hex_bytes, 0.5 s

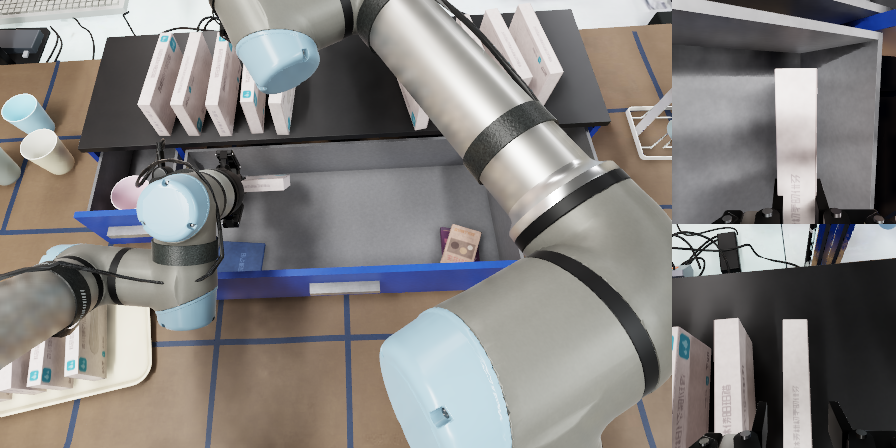R -127 536 565, 3 91 42, 100 0 -7, 43. L -216 695 399, -1 82 57, -1 -57 82, 20. Camera 808, -5 91 41, 100 5 0

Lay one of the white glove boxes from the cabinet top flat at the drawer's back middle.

77580995480080080082880081896D800800800E43
